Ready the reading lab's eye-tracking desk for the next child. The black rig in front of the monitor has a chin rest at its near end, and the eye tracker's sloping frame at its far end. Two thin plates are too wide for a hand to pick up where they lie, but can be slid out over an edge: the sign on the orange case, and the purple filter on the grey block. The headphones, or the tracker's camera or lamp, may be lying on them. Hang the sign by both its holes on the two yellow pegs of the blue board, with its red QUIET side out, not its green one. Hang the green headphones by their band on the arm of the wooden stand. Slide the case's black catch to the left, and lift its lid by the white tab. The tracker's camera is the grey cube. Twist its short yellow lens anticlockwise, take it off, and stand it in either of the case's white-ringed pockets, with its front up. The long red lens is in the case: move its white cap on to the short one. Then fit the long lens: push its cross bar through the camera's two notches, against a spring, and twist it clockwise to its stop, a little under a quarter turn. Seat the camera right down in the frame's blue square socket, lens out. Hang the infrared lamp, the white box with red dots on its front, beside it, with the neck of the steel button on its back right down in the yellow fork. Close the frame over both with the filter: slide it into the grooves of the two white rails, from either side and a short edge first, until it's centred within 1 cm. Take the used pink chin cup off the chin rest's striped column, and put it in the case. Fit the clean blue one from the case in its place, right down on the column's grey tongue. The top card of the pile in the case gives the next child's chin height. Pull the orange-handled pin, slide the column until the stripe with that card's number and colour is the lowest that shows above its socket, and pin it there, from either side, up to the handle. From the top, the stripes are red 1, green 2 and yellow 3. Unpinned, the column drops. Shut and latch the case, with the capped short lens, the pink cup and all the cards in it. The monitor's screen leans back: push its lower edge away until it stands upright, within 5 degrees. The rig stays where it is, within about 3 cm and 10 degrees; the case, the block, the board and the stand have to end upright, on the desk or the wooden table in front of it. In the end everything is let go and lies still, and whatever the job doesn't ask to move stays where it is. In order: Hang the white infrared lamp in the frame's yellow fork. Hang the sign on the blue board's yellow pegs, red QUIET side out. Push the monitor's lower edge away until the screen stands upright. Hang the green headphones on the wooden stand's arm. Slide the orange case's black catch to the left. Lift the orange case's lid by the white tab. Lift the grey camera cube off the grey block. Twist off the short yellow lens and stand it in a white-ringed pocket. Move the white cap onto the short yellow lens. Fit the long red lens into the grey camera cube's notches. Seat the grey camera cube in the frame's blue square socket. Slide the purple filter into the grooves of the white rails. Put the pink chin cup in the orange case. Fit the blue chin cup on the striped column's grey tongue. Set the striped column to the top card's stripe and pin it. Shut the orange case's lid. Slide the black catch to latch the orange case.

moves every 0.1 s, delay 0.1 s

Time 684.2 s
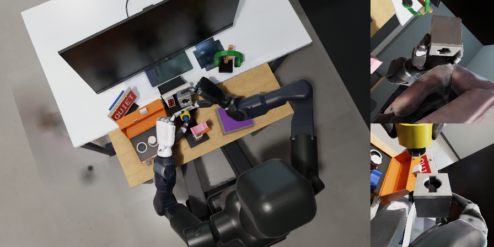C579 R504788328407537499468423555045e610775327 L501780307571511569457429556032e482842225

R499512517496510506490e497540493 L469523484490497499490e500505477
R499510511496507505490 L477515490493497498490
R499512512497507504490 L479515489493498498490
R499508515498508506490 L475519487491498498490
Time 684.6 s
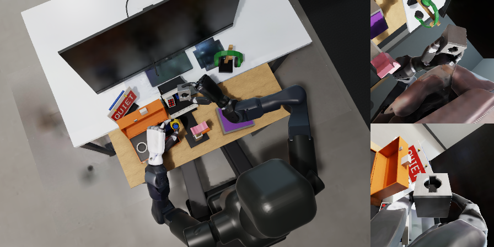C579 R503791334405530509482423561045e608788325 L492786301570517569454436562032e480843217

R499507518497510507490e494535489 L469523485490497498490e494500477
R499506512498507505490e497534488 L476518489492498499490e500501486
R499511511496507505490 L477517489493498498490
R499512515496508505490 L476519488492498498490
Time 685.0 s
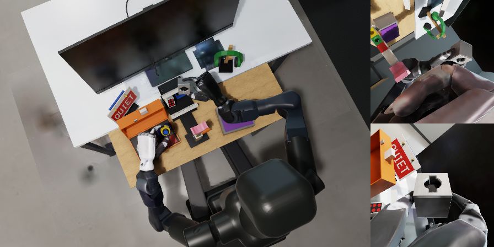C579 R503792340405522520495423563045e606797322 L482794296569524569452444568032e477842209

R498509517497510507490 L471524486490497498490
R498505511498507505490e491530485 L479518490492498498490
R497507510497506505490e490533482 L480519490492498498490
R499510515496508507490 L478523490490498498490e498499486
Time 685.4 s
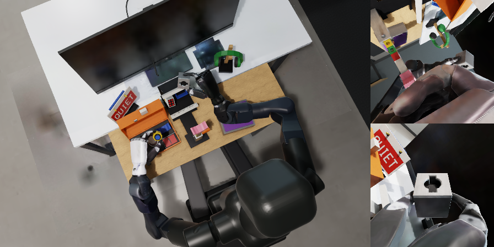C579 R502794347406515530508423564045e602805318 L474801292568530567449453572032e475841202

R499513517495510507490 L474528488489496497490e498498485
R498508509497506505490 L481518492493497498490
R496504508498506506490e484523482 L484522494493497498490
R497504513498508507490e480526477 L482527494491497497490
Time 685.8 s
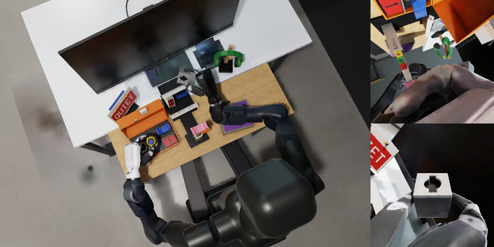C579 R503797353409510541521426564045e597813313 L467809288567535566445463575032e474841198

R497511516495509508490 L480533493489496496490
R496511508496505505490 L485523495492497497490
R496504501499501503490 L488524498492497497490e504502499
R498498498e494512488 L487531499491496496490e506504501
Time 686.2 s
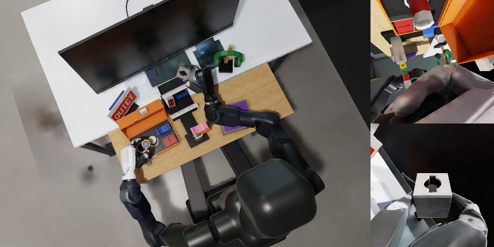C579 R502800359413506549532431565045e591820307 L461820286566541563441475577032e474840194

R499497498e495514486 L485535500491495495490
R499503498 L492524500494497497490
R498504497 L493525501493497497490
R498501498 L492529501492497496490
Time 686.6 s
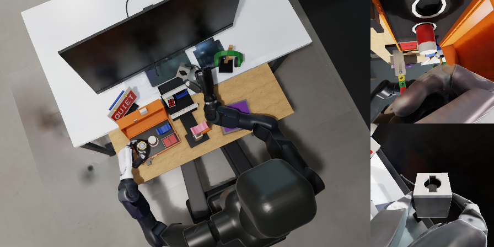C579 R502799359413505550533431564045e589823304 L456830286564545562436485576032e475841194

R500499499e495511488 L491531501492496495490
Re494513485 L492526501493497496490e508505508
R500503499 L495515501496498498490e508505509
R499502499 L497510503499498498490
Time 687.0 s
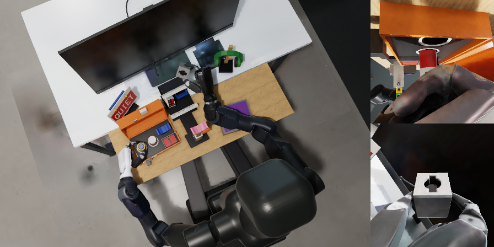C579 R502799358413504549533431564045e588825301 L453841286564549560433496574032e476842195

L498509502499499499490
Re494510487 L497511501498499498490
Re493511485 L497510501
R501503500 L497509501499499499490e507504507
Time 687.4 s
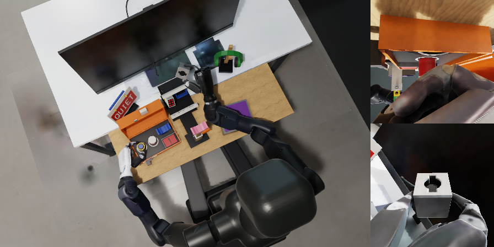C579 R502798358413504549533430564045e587827299 L452845286564549560432498574032e478843196

R500503499 L498508501498499500490e508504508
L498506502499498499490
Re494507490 L498506502
Re494507489 L498505501
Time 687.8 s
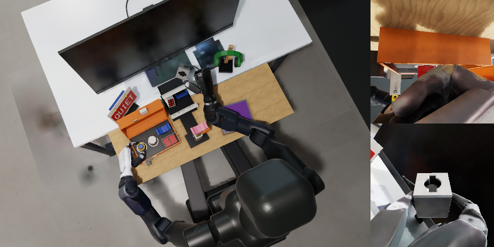C579 R502799358413504549533430564045e586829297 L452848287563550559432500573032e480844198

L498503501
hold
hold
hold
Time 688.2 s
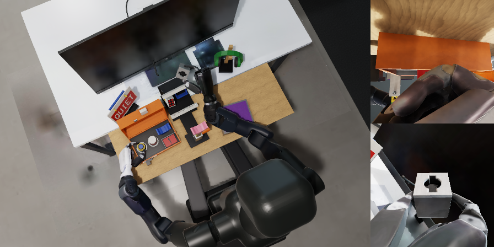C579 R502799358413504549533431564045e585830295 L452849287564550559432501573032e481844198

hold
hold
hold
hold
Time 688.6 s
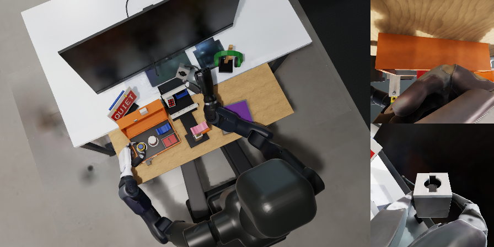C579 R502799358413504549533431564045e585830295 L452849287563550559431501573032e481844198

L500504501
L501508502
L502507502
L502506501
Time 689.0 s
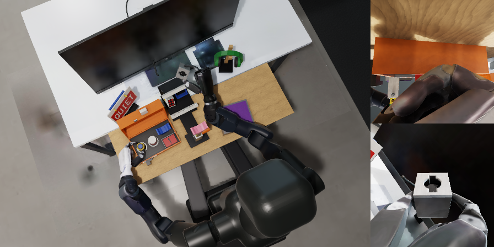C579 R502799358413504549533431564045e585830295 L451851287563550560431500572032e481844198

L501507500
L501507499
L501507499e507503504
L501508500e507503504
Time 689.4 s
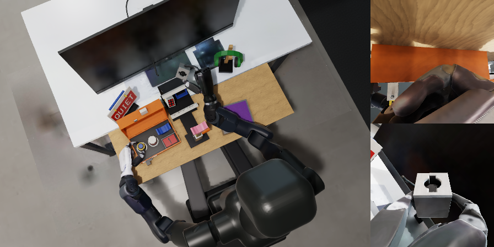C579 R502799358413504549533431564045e585830295 L451853288563550560431500572032e482845199

L501509500
L501505500
L501502500
hold
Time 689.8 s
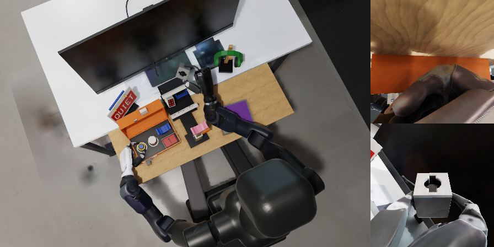C579 R502799358413504549533431564045e585830295 L451855288563550560431499573032e483846200

L500502499
L500502499
L500502499
L500502499
hold
L500501500500500500522
L500500501500500500522
L500500500500500500516
L500498500500500501505
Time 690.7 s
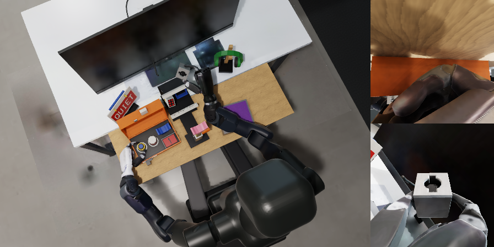C579 R502799358413504549533431564045e585830295 L451855288563549560431500572040e483846200

L500498500
L501498501
L499495498
L496491496
L490483490
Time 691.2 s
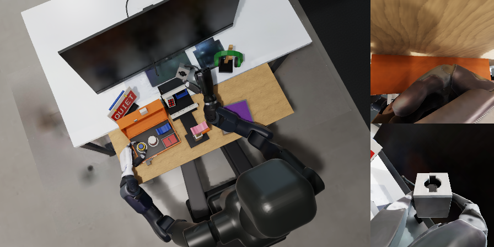C579 R502799358413504549533431564045e585830295 L452855288563550560431500573042e483845199

L485475485
L488475489498504504500
L496480496496509508500
L504485505495512510500
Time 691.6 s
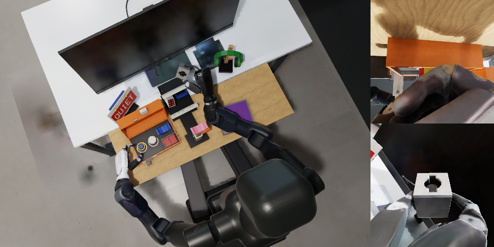C579 R502799358413504549533431564045e585830295 L448848283564553556434500575042e478843198

L508487511495514512500
L510489512495514513500
L510489512495514513500
L510489511494515512500
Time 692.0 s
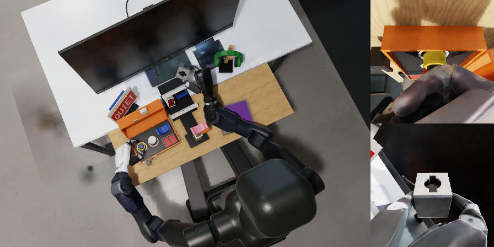C579 R502799358413504549533431564045e585830295 L452844287564565540449498586042e469838200

L510489511494515512500e471478510
L508489511495513512500e471476508
L506490508496511511500
L505491507497509508500
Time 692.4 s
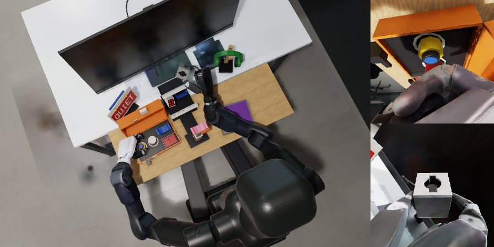C579 R502799358413504549533431564045e585830295 L456841291559578522466499594042e460831204

L503494504498505505500
L502495504499505505500e485485501
L503495504498506505500e482482501
L503495504497507506500
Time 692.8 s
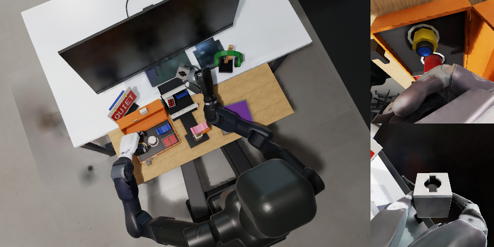C579 R502799358413504549533431564045e585830295 L458840293555582515475499597042e456827207

L503493505497506506500
L504495504498505504500
L501496503499502502500e491489501
Le493491498
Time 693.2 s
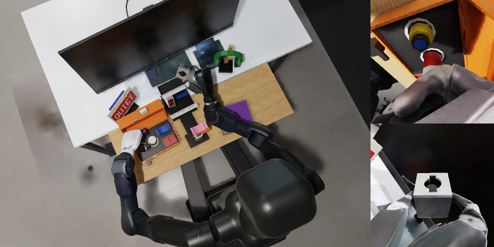C579 R502799358413504549533431564045e585830295 L460838294551586509482501598042e452823209

L498499499
hold
hold
hold
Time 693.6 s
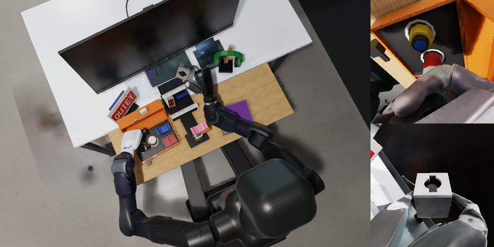C579 R502799358413504549533431564045e585830295 L459838294550587508483501598042e451821209

L504506500500500500507
L506511501500501500507
L507514500500501500505
L505510500
L505509500e500500497
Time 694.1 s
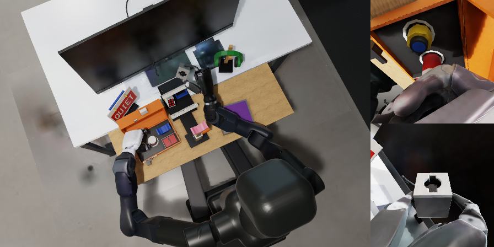C579 R502799358413504549533431564045e585830295 L460840294550586508482501598046e451822208

L504508500e499499497
L504509499
L503508499
L504508500
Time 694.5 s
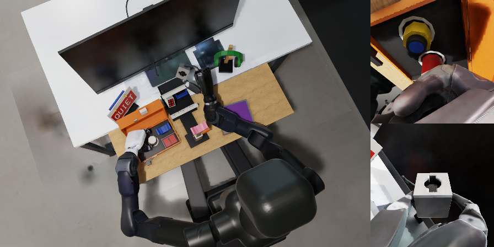C579 R502799358413504549533431564045e585830295 L463843295550586508483500599046e452823208

L504509499
L503506499
L501504499
L500502500
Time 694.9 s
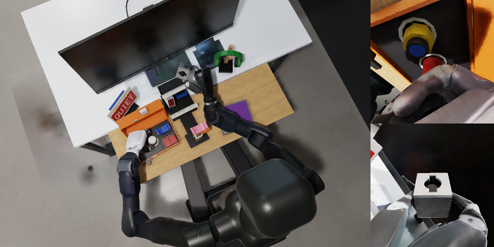C579 R502799358413504549533431564045e585830295 L463845295550586508483501599046e452824207

hold
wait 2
L500501500500501500460
L500501500500501500460
L500501500500500500474
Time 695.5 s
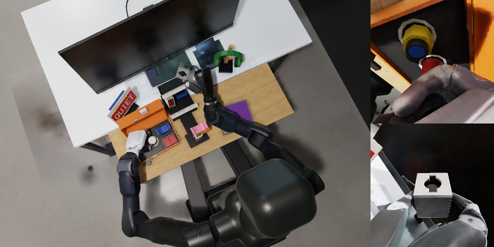C579 R502799358413504549533431564045e585830295 L463845295550587508483501599032e452824207

L500500500500500500474
L500500500500500500474
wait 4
L500496500
L500492500
L493486496
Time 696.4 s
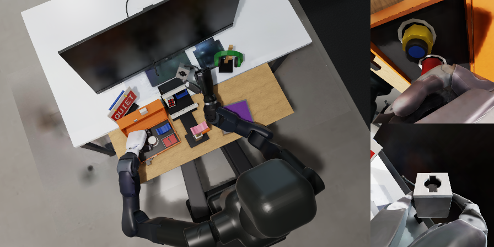C579 R502799358413504549533431564045e585830295 L463845295550587508483501599032e452823207

L486480493
L486484495
L493491498
L499497499
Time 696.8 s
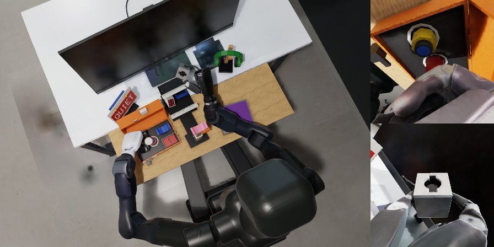C579 R502799358413504549533431564045e585830295 L459841293549587508482501598032e450821206

L502498500
L501498500
hold
hold
hold
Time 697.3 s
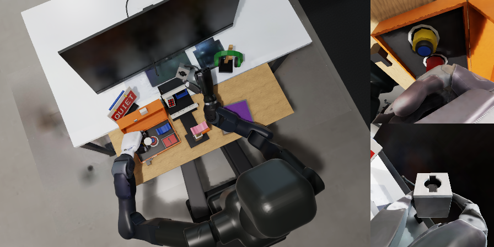C579 R502799358413504549533431564045e585830295 L459840293549587508482501598032e449820206

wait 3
L492502496500503500490
L485503492500505500490
L480504492499503500490
L480502494500501500490
L488501497
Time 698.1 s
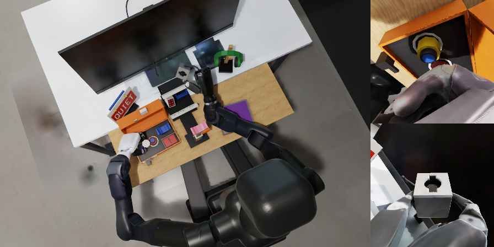C579 R502799358413504549533431564045e585830295 L456841290551586504490501599032e448819205

L492503498500500500490
L494505498e495494496
L493507498500500500490e495493495
L492507496500501501490
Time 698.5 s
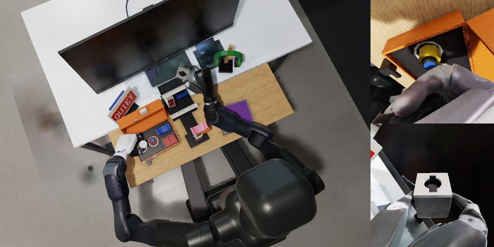C579 R502799358413504549533431564045e585830295 L453842290551586504491500600032e447817204

L493507497
L494507498
L496505498499500500490
L497503499
